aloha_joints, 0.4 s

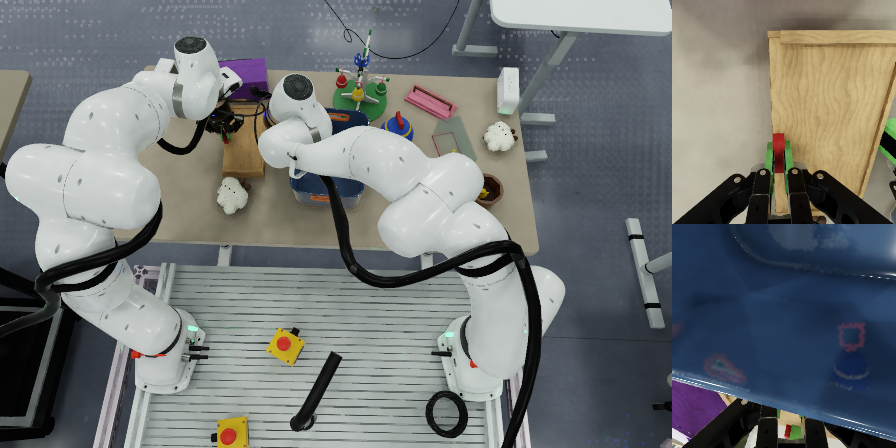R joints 52 42 -8 -85 16 148 126, 564 175 31, 23 29 -93, -97 2 -23, 19. L joints -27 10 18 -123 -5 131 -8, 545 299 47, -1 0 -100, 5 -100 0, 13. Camera -184 -23 1149, 39 0 -92, 3 -100 2
[-0.480, 0.169, 0.306, -2.147, -0.095, 2.294, -0.139, 0.14, 0.912, 0.731, -0.146, -1.481, 0.276, 2.590, 2.193, 0.21]

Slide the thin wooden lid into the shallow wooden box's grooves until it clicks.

[-0.481, 0.164, 0.306, -2.155, -0.098, 2.305, -0.136, 0.42, 0.914, 0.729, -0.148, -1.484, 0.278, 2.590, 2.192, 0.21]
